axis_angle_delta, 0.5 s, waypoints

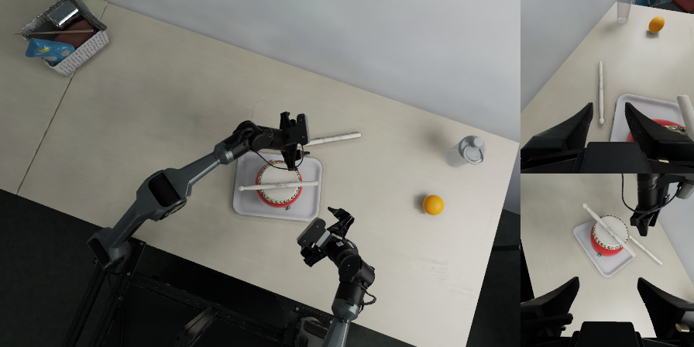R 265 -206 192, 38 44 -81, 91 -36 23, 100. L 481 -91 125, 35 -58 -74, -87 -48 -4, 51. Camera 120 -106 1387, 18 8 -98, 37 -93 0

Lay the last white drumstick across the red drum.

right rotation: -0.36 -0.69 0.63 0.2
left position: 4.1 -2.7 -5.5; rotation: -0.97 -0.20 0.17 5.6; gripper: 5.8
